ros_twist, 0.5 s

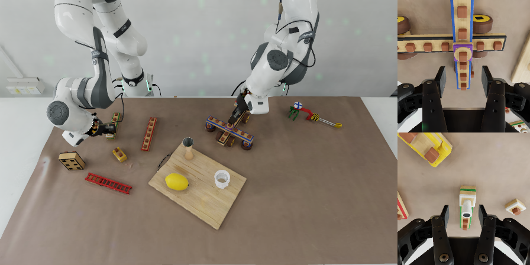R 439 -444 74, -44 4 -90, 3 -100 -6, 50. L 421 108 147, -14 -25 -96, 84 -55 2, 49. Camera 1043 -50 897, -59 1 -81, 1 100 1

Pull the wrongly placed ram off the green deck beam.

right_twist: {linear: {x: -0.011, y: 0.001, z: -0.017}, angular: {x: 0.00, y: 0.01, z: -0.01}}
right_gripper: {position: 0.050}
left_twist: {linear: {x: 0.000, y: 0.000, z: -0.001}, angular: {x: 0.00, y: -0.01, z: 0.00}}
left_gripper: {position: 0.049}
